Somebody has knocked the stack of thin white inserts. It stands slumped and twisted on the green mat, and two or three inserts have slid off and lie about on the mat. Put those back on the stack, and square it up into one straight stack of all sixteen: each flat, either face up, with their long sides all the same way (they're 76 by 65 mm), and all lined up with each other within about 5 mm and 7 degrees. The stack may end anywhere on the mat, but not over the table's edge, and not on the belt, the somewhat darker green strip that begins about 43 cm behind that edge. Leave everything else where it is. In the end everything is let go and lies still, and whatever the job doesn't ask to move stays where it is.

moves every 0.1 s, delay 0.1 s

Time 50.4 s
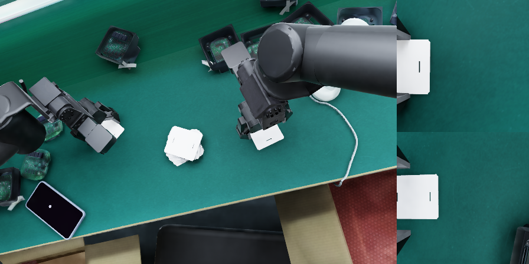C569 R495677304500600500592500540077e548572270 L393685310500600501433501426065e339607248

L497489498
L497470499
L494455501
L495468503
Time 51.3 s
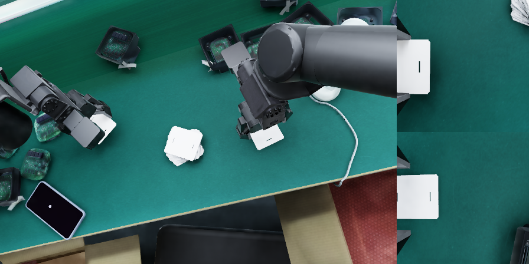C569 R495677304500600500592500540077e548572270 L394672310501600500433501426065e336604248

L496500500
L498500500
hold
hold
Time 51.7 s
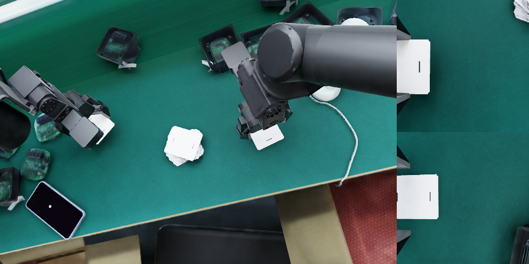C569 R495677304500600500592500540077e548572270 L393672310501600500433500426065e336604248

L511498497500497501490
L523496494500495501490
L551497488500493498504
L567499483500491498500
L576501480500490498500
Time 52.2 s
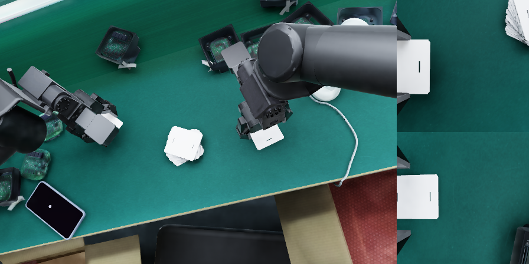C569 R495677304500600500592500540077e548572270 L403671308498600501442499419064e342609250

L576502480500489498500e549525519
L575504480499489497500e552519521
L572504483500491499500
L562507485500492499500
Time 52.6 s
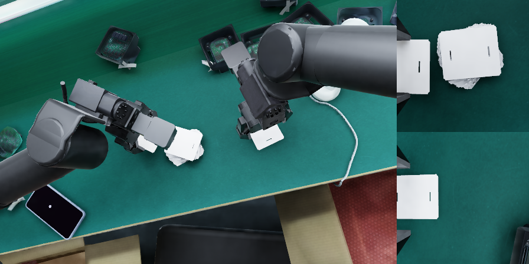C569 R495677304500600500592500540077e548572270 L430673301499600500457500410064e361619255

L554509486500493499500
L533510491500495499500e528500512
L522509493e515495513
L508503500
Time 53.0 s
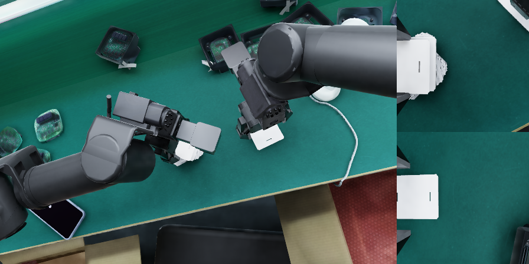C569 R495677304500600500592500540077e548572270 L447677296500600499465499406064e376623258

L506499500
L505499499
L505499499
L505499499
L505499499
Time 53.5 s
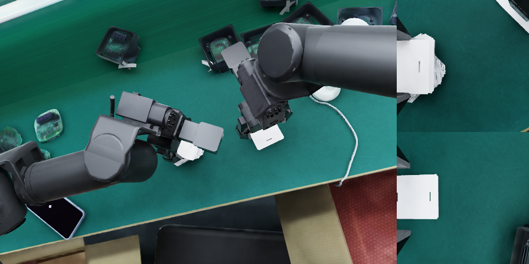C569 R495677304500600500592500540077e548572270 L447677296500600500465500406064e377622260

L504499499
L502499499
hold
hold
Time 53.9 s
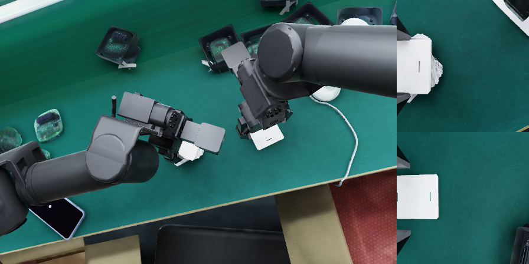C569 R495677304500600500592500540077e548572270 L448677296500600500465500406064e377622260

R499511499
R497523498
R498522496
R499515497
R500507500
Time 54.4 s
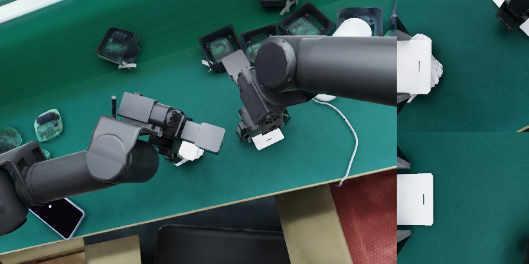C569 R494684303500600500592500540077e546575270 L448677296500600500465500406064e377622260

R500504500
R500502499500501500489 L501500500500500500490
R500501499500501500489
R500501499500500500483 L500500500500500500504
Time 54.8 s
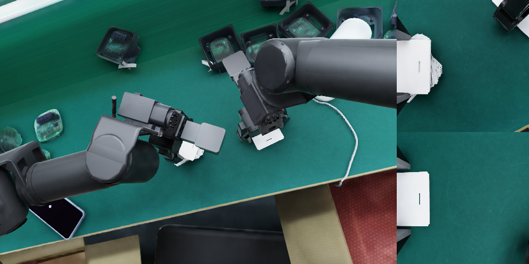C569 R494685304500600501592500539073e545576271 L449677296500600500465500406064e378622260

R500500498500500500487
R501499497499500500491
R501500497499500500493
R501500497500500500493
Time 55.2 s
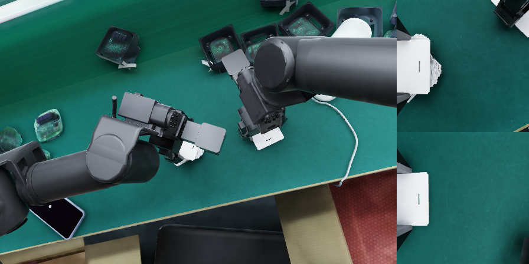C569 R494685304500600501592500539065e545576271 L449677296500600500465500406064e378622260

R501500497500500500493
R501493497499500500504
R501486499
R501468500500500500490
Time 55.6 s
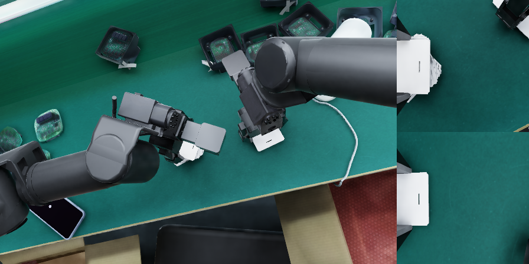C569 R494683303500600500592500539065e546575270 L449677296500600500465500406064e378622260

R500455500
R499468502501500500504 L500500500500499501490
R500488502 L500500500500500500504
hold
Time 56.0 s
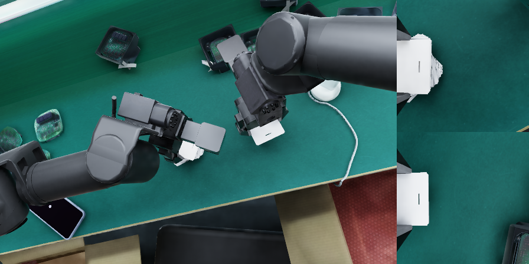C569 R494671304500600501592500539065e549569269 L448677296500600500466500406064e378622260

hold
L499500500500499500490
hold
L500500500500500500504
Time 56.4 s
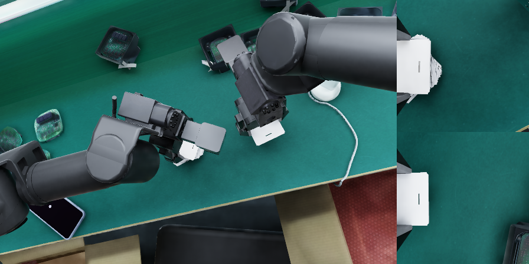C569 R494671303500600500592500539065e549569269 L449677296500600501465501406064e378622260

hold
hold
L500500500499500500514
L500500500499500500513
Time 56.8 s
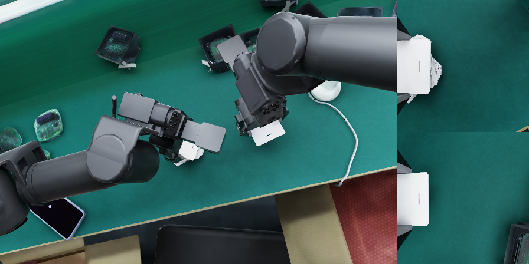C569 R494671303500600500592500539065e550569269 L449677296500600500465500406065e378622261

L500499500500500500510
L500498500e498489514
L495488504e492482521
L487476511
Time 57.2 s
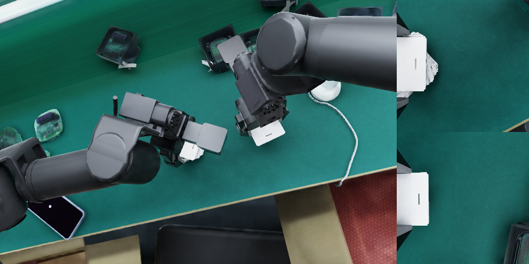C569 R494671303500600500592500539065e550569269 L450676295501600499465499406076e377620263

L471469524501501501500
L460467532
L450467542502500501509e457464516
L449471542501501500509e457461513
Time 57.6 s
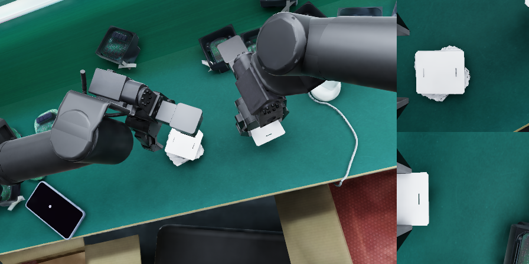C569 R494671303500600500592500539065e549569269 L438665304500600498463499407077e367612268

R487498499500493500500 L446473545502501501506
R474495497500487500500 L446476544
R449497494500476501500 L446480544502500500500
R433499493500468501500 L445483543e472470499
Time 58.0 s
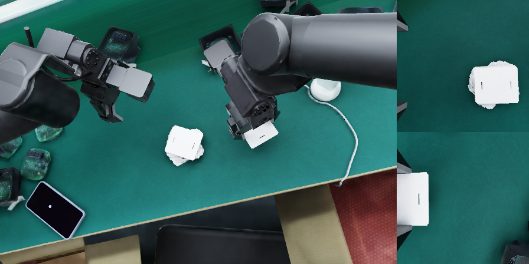C569 R488671302501600500586500551065e544568273 L419656319500600499460499408084e353599271

R424502491500464500500 L450488538501500501500e478473500
R426505492501465500500 L456492534
R436509492500470500500 L472501521
R447511493500476500500 L482505512
